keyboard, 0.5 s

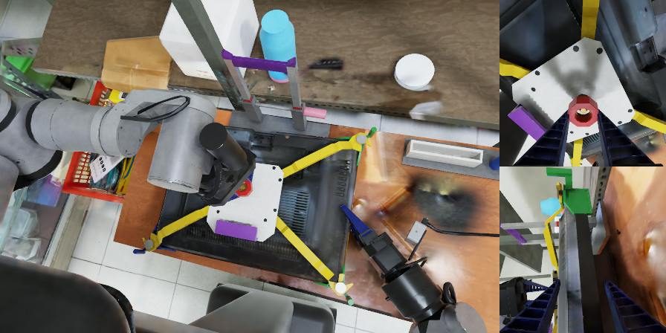R 60 774 94, -51 8 86, 5 100 -7, 61. L -150 671 137, 2 100 1, 66 -2 75, 38. Camera 854, -19 95 25, 98 20 0

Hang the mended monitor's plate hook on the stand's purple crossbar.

R> x58 L> d1 f3 s1 k1 e1 x38
